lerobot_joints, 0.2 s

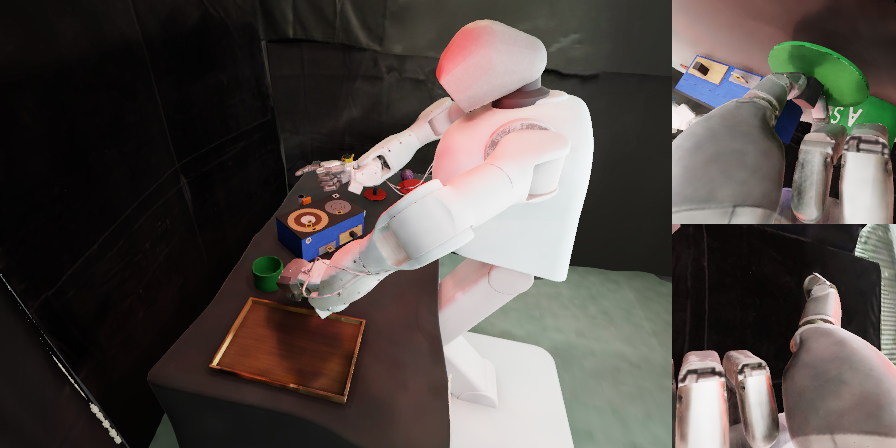R joints 67 -42 -3 81 -7 -30 22, 580 -84 181, 44 90 6, -81 37 45, 95, tips -59 -44 198, -61 -158 197, -24 -78 95, -3 -79 90, 15 -86 80. L joints 94 -57 -49 82 -63 -26 14, 469 262 48, 7 -50 -86, 100 8 3, 14, tips -43 84 192, -44 107 193, -26 77 97, -6 79 92, 12 85 81. Camera 159 968 784, 24 -78 -58, -95 -30 0
{"right_j1.pos": 67.3, "right_j2.pos": -41.9, "right_j3.pos": -3.0, "right_j4.pos": 80.7, "right_j5.pos": -7.3, "right_j6.pos": -29.7, "right_j7.pos": 22.4, "right_grip.pos": 100, "right_thumb_x.pos": -59.4, "right_thumb_y.pos": -43.6, "right_thumb_z.pos": 198.2, "right_index_x.pos": -60.9, "right_index_y.pos": -158.2, "right_index_z.pos": 196.7, "right_middle_x.pos": -24.3, "right_middle_y.pos": -77.8, "right_middle_z.pos": 95.4, "right_ring_x.pos": -2.8, "right_ring_y.pos": -79.1, "right_ring_z.pos": 90.1, "right_little_x.pos": 14.7, "right_little_y.pos": -86.1, "right_little_z.pos": 80.1, "left_j1.pos": 94.4, "left_j2.pos": -56.5, "left_j3.pos": -48.6, "left_j4.pos": 81.9, "left_j5.pos": -62.7, "left_j6.pos": -26.4, "left_j7.pos": 14.3, "left_grip.pos": 14, "left_thumb_x.pos": -42.5, "left_thumb_y.pos": 83.7, "left_thumb_z.pos": 192.2, "left_index_x.pos": -43.8, "left_index_y.pos": 107.1, "left_index_z.pos": 193.0, "left_middle_x.pos": -26.4, "left_middle_y.pos": 77.3, "left_middle_z.pos": 97.4, "left_ring_x.pos": -5.6, "left_ring_y.pos": 78.5, "left_ring_z.pos": 91.7, "left_little_x.pos": 12.5, "left_little_y.pos": 85.1, "left_little_z.pos": 81.2}

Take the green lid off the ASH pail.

{"right_j1.pos": 67.3, "right_j2.pos": -41.9, "right_j3.pos": -3.0, "right_j4.pos": 80.7, "right_j5.pos": -7.3, "right_j6.pos": -29.7, "right_j7.pos": 22.4, "right_grip.pos": 100, "right_thumb_x.pos": -59.4, "right_thumb_y.pos": -43.6, "right_thumb_z.pos": 198.2, "right_index_x.pos": -60.9, "right_index_y.pos": -158.2, "right_index_z.pos": 196.7, "right_middle_x.pos": -24.3, "right_middle_y.pos": -77.8, "right_middle_z.pos": 95.4, "right_ring_x.pos": -2.8, "right_ring_y.pos": -79.1, "right_ring_z.pos": 90.1, "right_little_x.pos": 14.7, "right_little_y.pos": -86.1, "right_little_z.pos": 80.1, "left_j1.pos": 94.0, "left_j2.pos": -56.3, "left_j3.pos": -48.9, "left_j4.pos": 81.8, "left_j5.pos": -62.6, "left_j6.pos": -26.9, "left_j7.pos": 14.5, "left_grip.pos": 0, "left_thumb_x.pos": -42.6, "left_thumb_y.pos": 83.5, "left_thumb_z.pos": 192.3, "left_index_x.pos": -43.8, "left_index_y.pos": 107.0, "left_index_z.pos": 192.9, "left_middle_x.pos": -26.4, "left_middle_y.pos": 77.3, "left_middle_z.pos": 97.4, "left_ring_x.pos": -5.6, "left_ring_y.pos": 78.5, "left_ring_z.pos": 91.7, "left_little_x.pos": 12.5, "left_little_y.pos": 85.1, "left_little_z.pos": 81.2}
